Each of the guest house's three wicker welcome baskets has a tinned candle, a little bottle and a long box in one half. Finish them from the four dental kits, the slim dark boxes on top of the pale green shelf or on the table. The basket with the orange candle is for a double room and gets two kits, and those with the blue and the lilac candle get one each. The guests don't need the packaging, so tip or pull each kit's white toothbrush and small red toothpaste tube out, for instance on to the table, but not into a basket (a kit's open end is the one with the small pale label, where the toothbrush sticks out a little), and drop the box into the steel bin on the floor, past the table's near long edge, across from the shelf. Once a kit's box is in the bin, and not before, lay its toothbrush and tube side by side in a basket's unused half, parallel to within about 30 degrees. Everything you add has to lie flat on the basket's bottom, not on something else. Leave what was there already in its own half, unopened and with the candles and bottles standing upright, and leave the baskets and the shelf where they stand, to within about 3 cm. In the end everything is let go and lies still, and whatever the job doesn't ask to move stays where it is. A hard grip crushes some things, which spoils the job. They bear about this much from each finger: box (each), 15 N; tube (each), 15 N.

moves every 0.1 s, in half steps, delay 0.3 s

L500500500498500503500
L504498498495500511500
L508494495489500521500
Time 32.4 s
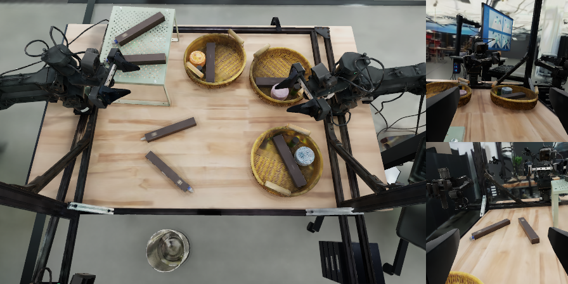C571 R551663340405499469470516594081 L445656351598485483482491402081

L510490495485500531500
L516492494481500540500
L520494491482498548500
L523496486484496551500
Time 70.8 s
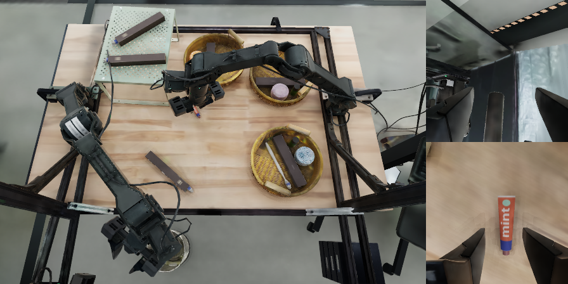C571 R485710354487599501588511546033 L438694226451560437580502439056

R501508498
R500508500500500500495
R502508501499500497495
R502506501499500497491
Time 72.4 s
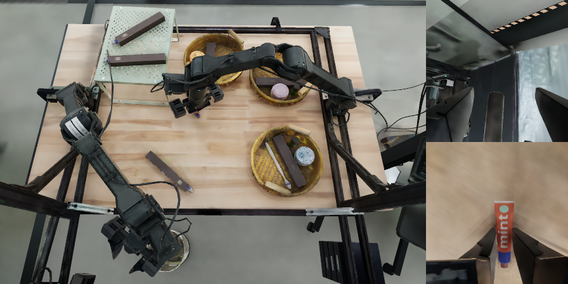C571 R485713354487599501588511546014 L438694226451560437580502439056

R499452502
R500480500
R499494502
R499494502
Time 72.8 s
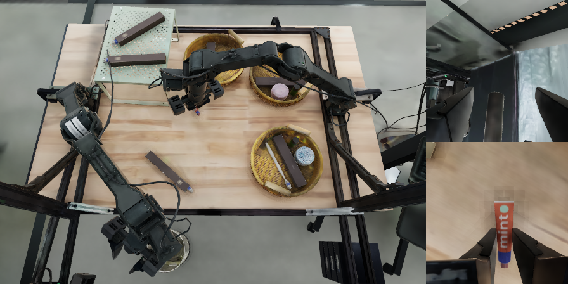C571 R485705354488599501588510546014 L438694226451560437580502439056

R497494501
R499496502
R499494502
hold
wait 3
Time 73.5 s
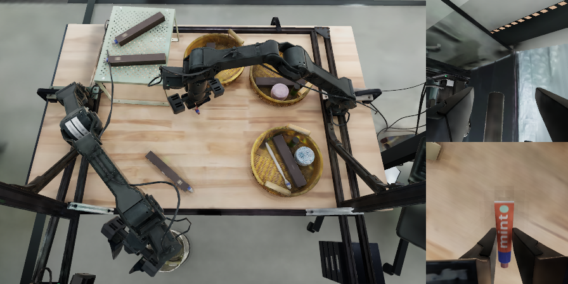C571 R485704354488599501588510546014 L438694226451560437580502439056

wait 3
R503498488
R520492454499502497500
R546486409499502494500
R573480371500504493500
R601478353501504491500
R628478351501506491500
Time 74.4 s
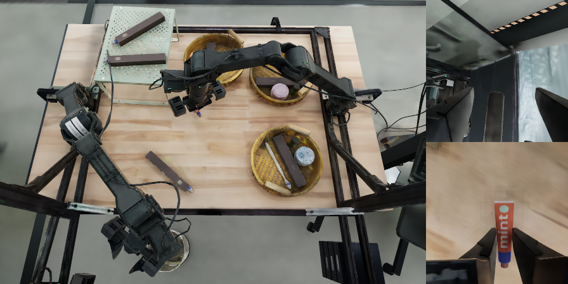C571 R489702345489599500589509546014 L438694226451560437580502439056

R650482361502506489500
R662486383505506492500
R665490408507506493500
R655494435508506495500
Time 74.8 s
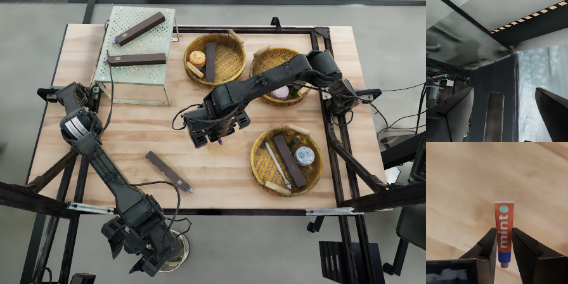C571 R513697316495600502590504542014 L438694226451560437580502439056

R633498462508506495500
R601500479507504497500
R562502492
R524500499
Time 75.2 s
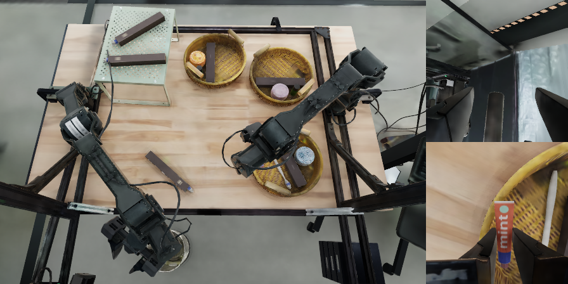C571 R543695301499600508592498539014 L438694226451560437580502439056

hold
hold
hold
hold
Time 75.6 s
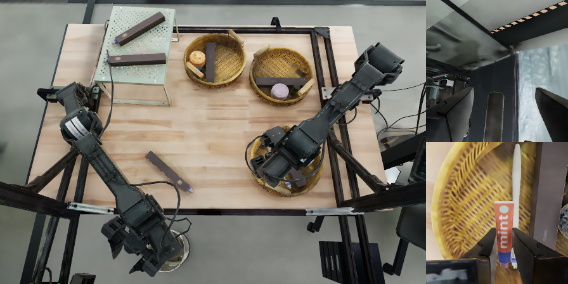C571 R551695300499600509592497538014 L438694226451560437580502439056

hold
L502500501
L505500503498502496500
L509498508496504488500
L512502515497506482500
L516500520496508476500
L522498526494510472500
L525500532493512467500
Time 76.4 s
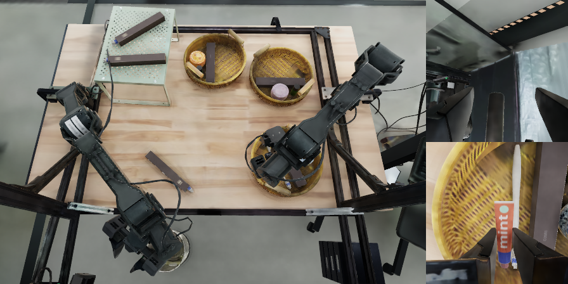C571 R551695300499600509592497538014 L440693228453562437578496438056

L524500537493514462500
L525500542495516459500
L528500546496520457500
L532500551499522454500
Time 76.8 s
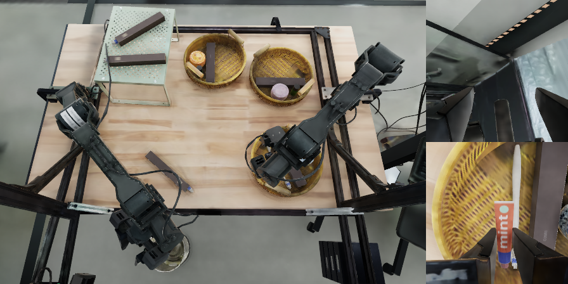C571 R551695300499600509592497538014 L444693234462568437569476432056

L531500555500524452500
L528498560501526451500
L527500565503528450500
L525502568506530449500
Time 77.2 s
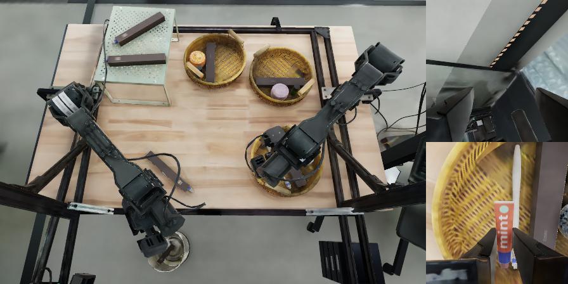C571 R551695300499600509592497538014 L450692244475577441547456423056

L524500570508530450500
L521500571511532453500
L519502574515532455500
L516500575516532456500
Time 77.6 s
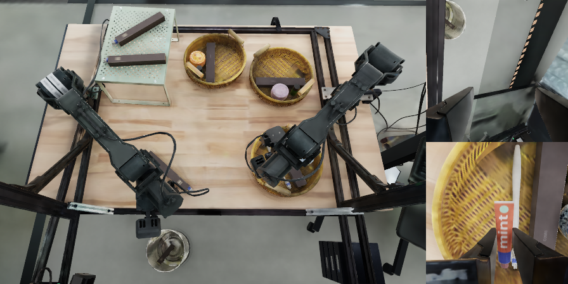C571 R551695300499600509592497538014 L455692257491584447513448415056

L514504575517532459500
L512504574519532462500
L510504570520532465500
L506504568520530468500
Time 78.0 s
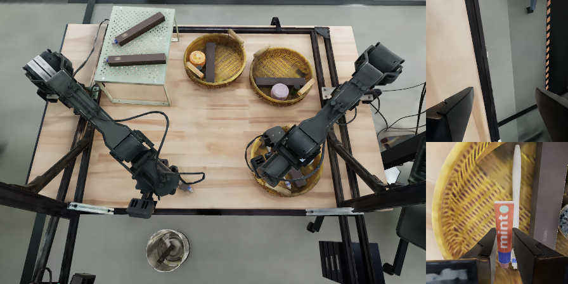C571 R551695300499600509592497538014 L458692272506590456478458412056

L506502565521528471500
L503504559521526475500
L503504554518522479500
L500504548516520482500
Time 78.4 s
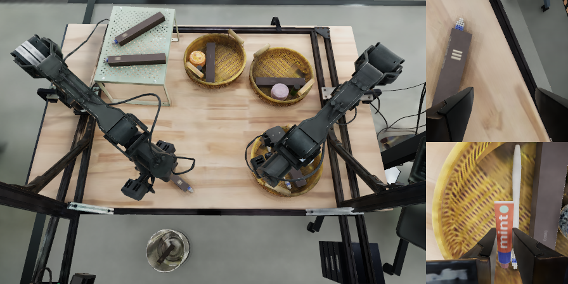C571 R551695300499600509592497538014 L460692285518592466451478415056

L499504542517518485500
L498502532513514487500
L499502523510510492500
L499500513505506496500
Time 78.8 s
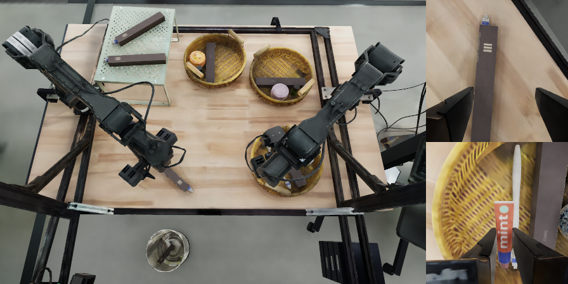C571 R551695300499600509592497538014 L460692295525593473437494422056

L498502506
hold
hold
hold
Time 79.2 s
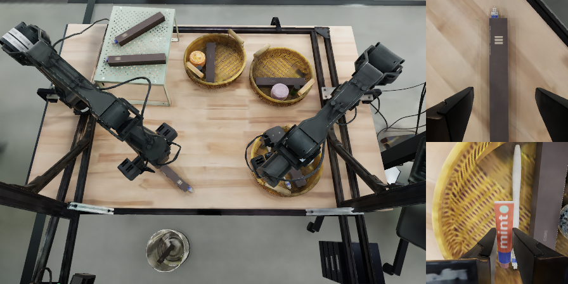C571 R551695300499600509592497538014 L460692298528593476433500425056

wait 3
R498512499 L503512499500500500495
R498522499 L507522497500498500495
R498528499 L508530495500498500491
R499520502 L505520496500500500493
R500518500 L504520498500500500495
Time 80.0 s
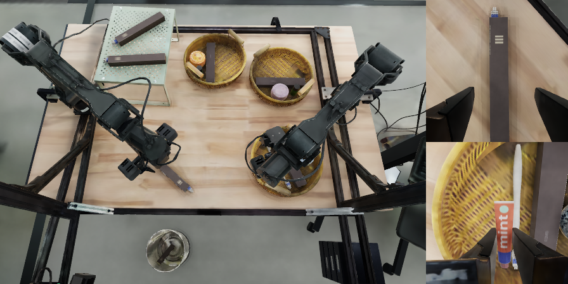C571 R551696300499600509592497538014 L461694298528593476434500425052

R500520500 L505524496
R500522500 L507530497
R500524500 L507530497502498501500
R500518500 L504524498
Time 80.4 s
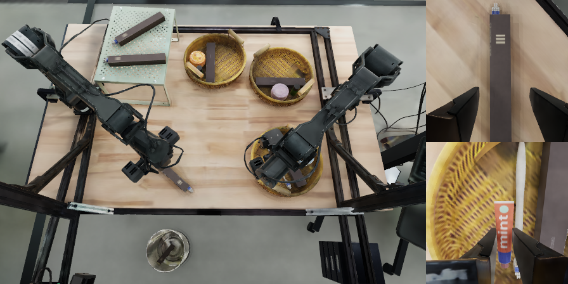C571 R550700300499600509592497538014 L462699297528593476434500425045

R499520502 L504522498
R500524500 L504526498
R500526500 L504530498
R500526500 L503530499
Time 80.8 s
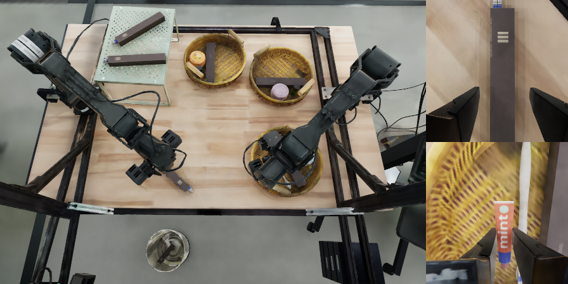C571 R550704300499600509592497538014 L463704297528593476434500425045

R499524502 L500530500
R500516500 L500520500
R500512500 L500514500
R500514500 L500514500
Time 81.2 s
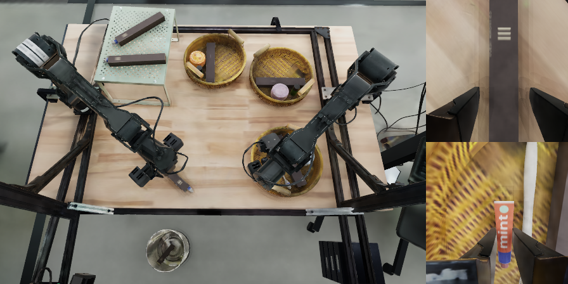C571 R550709300499600509592497538014 L463710297528593476434500425045

R502510501500502500514 L500512500500498500495
R502504501500502500508 L500506500500498500495
L500502500500500500491
L500500500500500500491
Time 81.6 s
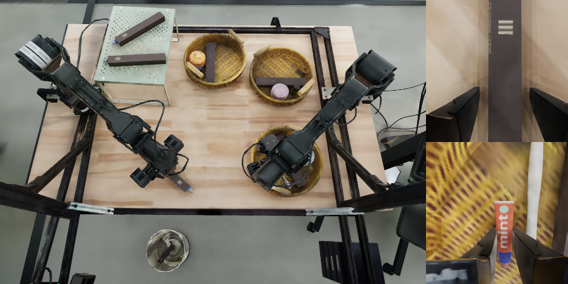C571 R550711300499600509592498538017 L463712297528593477434500424044

L500500500500500500491
L500500500500500500491
L500500500500500500491
L500500500500500500494
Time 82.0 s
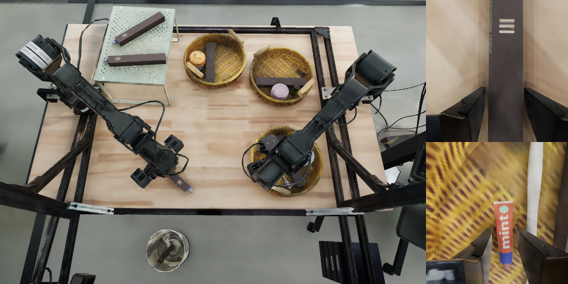C571 R550711300499600509593497537022 L463712297528593477435500424032

hold
hold
hold
R497488501 L500492500500500500506
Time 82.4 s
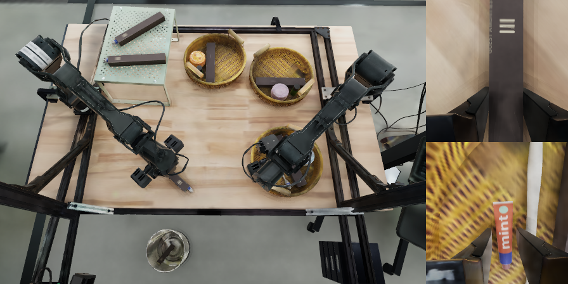C571 R551711300499600509593497537022 L463712297528593477435500424027

R500480500 L500484500
R499472497499500502540 L501480498
R502472501502500501540 L501480498
R500470500500500500529 L500482500
R499468502501500498510 L501482498
R499478502 L503488499
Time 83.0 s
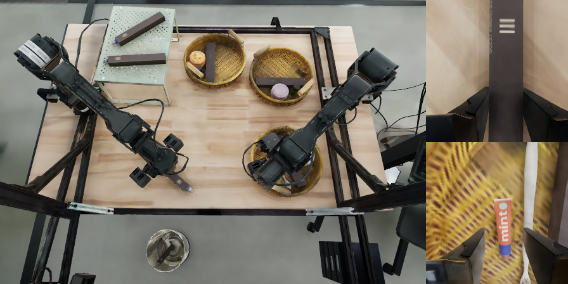C571 R550707300499600509593498537053 L463710297527593477435500424027

R499478497 L503484499
R500474500 L501480498
R500468500 L501476498
R502470501 L502476497
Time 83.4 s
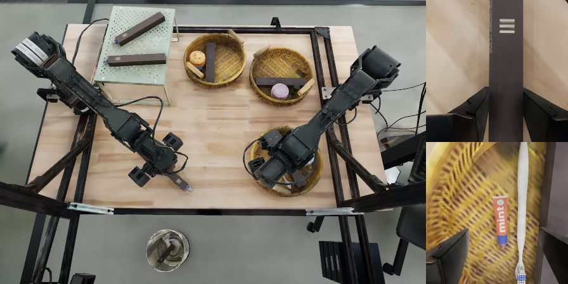C571 R550702300499600509593497537062 L463707297527593477435500424027

R500474500 L501480498
R500486500 L503488499
L503494499
hold
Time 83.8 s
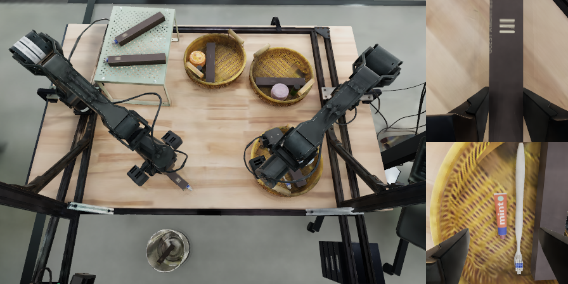C571 R550696300499600510593497537062 L463703297527593477435500424027

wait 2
L503498502500496500500
L507500512501486503500
L513500525500474507500
L520500536498460511500
L522500547500448512500
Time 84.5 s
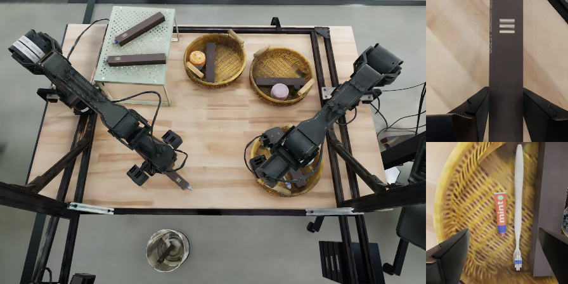C571 R550695300499600509593497537062 L464702297528593478437500422027

L524500556501438513500
L524500563500434514500
L524498567500430514500
L521496568502428511500
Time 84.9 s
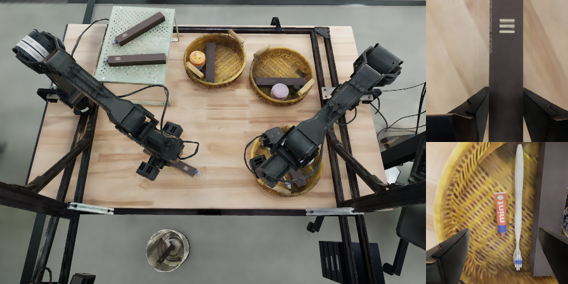C571 R550695300499600509593497537062 L468702306527596488467497406027

L517496570504426509500
L515496566502430508500
L512494562503436507500
L509496556504444505500
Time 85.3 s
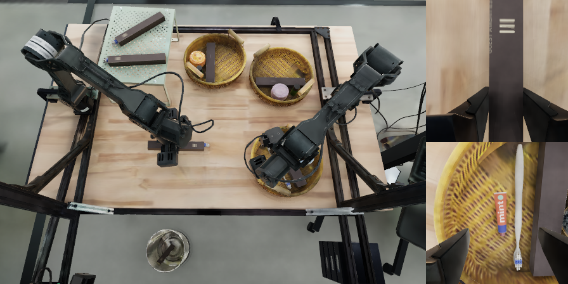C571 R550695300499600509593497537062 L472702320522598502517498401027

L504496545504454505500
L505496534502464504500
L503496521502478501500
L502498508500492500500
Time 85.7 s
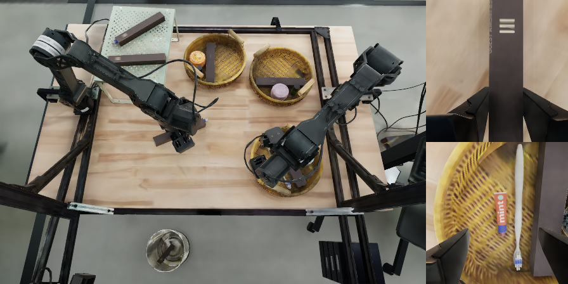C571 R550695300499600509593497537062 L474701331516598512554502416027

hold
hold
hold
hold
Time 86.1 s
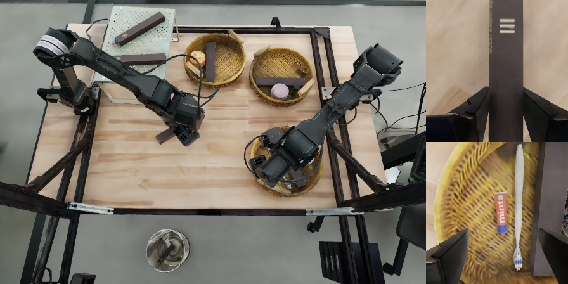C571 R550695300499600509593497537062 L474700333514598514562502421027

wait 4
L505498503494500506500
L508496505490500512500
L514492511483500523500
L516490512477500528500
L512492510485500519500
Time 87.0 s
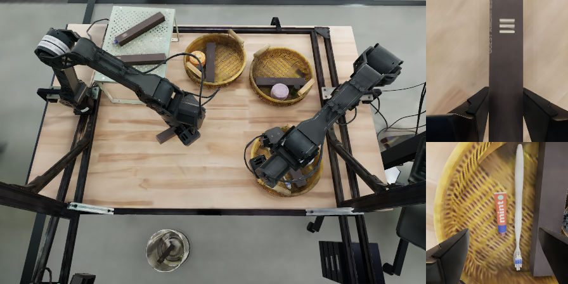C571 R550695300499600509593497537062 L476700334508599509562502421027

L509490508486500517500
L514486511484500521500
L512486510485498519500
L510486506485500519500
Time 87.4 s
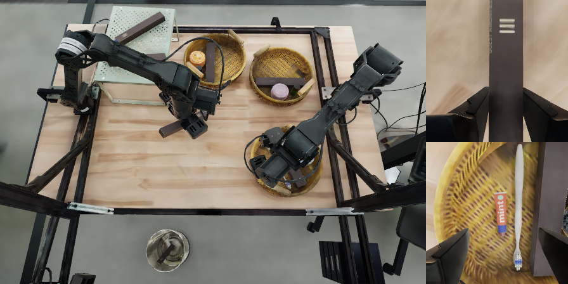C571 R550695300499600509593497537062 L478698336496600499561502421027

L513484509484500521500
L502484504488500516500
L492488495493500507500
L485492486500500500500
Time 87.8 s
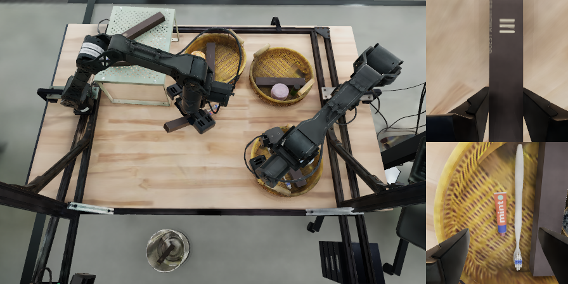C571 R550695300499600509593497537062 L481695338481597488562502421027

L480492483502500497500
L486496489
L486496489502500497500
L483494486505498496500
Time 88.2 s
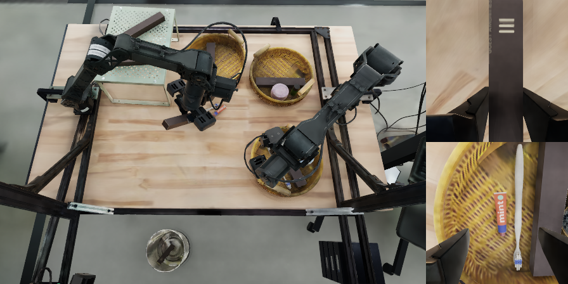C571 R550695300499600509593497537062 L478693336479597485561502421027

L486494489
L486494489503500495500
L481494488503500495500
L484496488
